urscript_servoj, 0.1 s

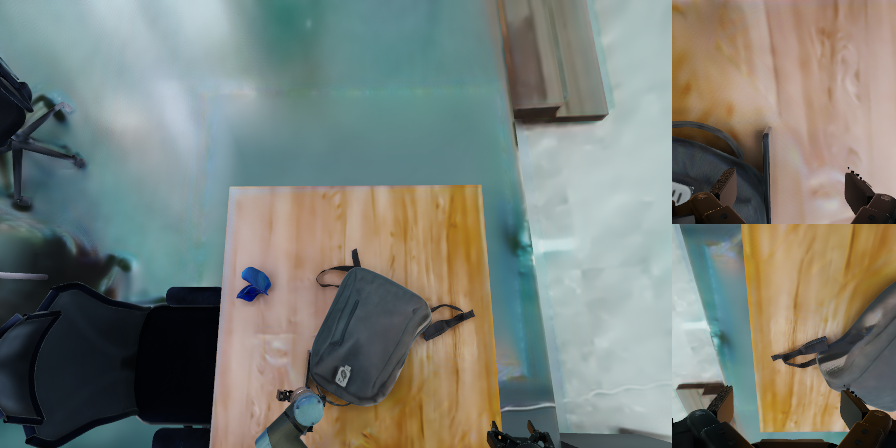R joints 45 -127 111 -96 -70 -41, 373 -408 416, 48 1 -87, 0 100 1, 88. L joints 44 -92 113 -104 -81 -38, 417 173 183, 3 20 -98, 13 97 20, 87. Camera 548 -8 1710, 27 4 -96, 1 -100 -4
servoj([0.7812, -2.2220, 1.9434, -1.6723, -1.2233, -0.7074]) # right
rq_move(0) # right
servoj([0.7737, -1.6138, 1.9654, -1.8130, -1.4149, -0.6602]) # left
rq_move(2) # left

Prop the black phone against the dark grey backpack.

halt
